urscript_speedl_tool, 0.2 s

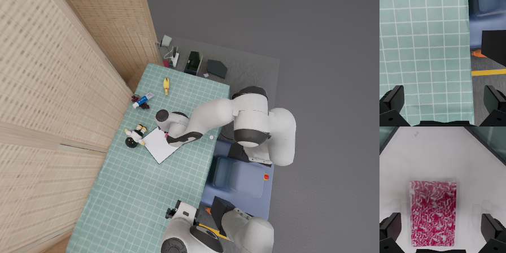R -137 1043 255, 1 100 -1, 98 -1 -19, 85. L -30 780 -206, 3 100 0, 92 -3 -38, 85. Camera 1076, 0 96 27, 100 0 0

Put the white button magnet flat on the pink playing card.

speedl(in_tool([0.007, 0.137, -0.036, 0.00, 0.00, 0.00]), a=5) # right
rq_move(1) # right
speedl(in_tool([0.000, 0.000, 0.000, 0.00, 0.00, 0.00]), a=5) # left
rq_move(0) # left
